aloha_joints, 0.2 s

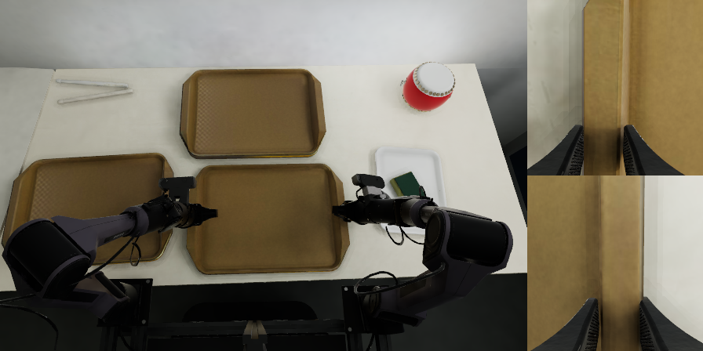R joints -19 101 -26 72 32 -79, 243 -246 35, 22 43 -88, 7 -90 -42, 26. L joints -40 92 -30 20 18 -60, 217 165 38, 26 -8 -96, 7 -99 10, 27. Camera -12 -13 942, 36 -1 -93, 3 -100 2
[-0.695, 1.605, -0.517, 0.353, 0.315, -1.041, 0.27, -0.330, 1.766, -0.453, 1.260, 0.560, -1.374, 0.26]

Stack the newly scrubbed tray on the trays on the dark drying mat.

[-0.695, 1.605, -0.517, 0.353, 0.315, -1.041, 0.00, -0.332, 1.760, -0.451, 1.252, 0.543, -1.365, 0.00]
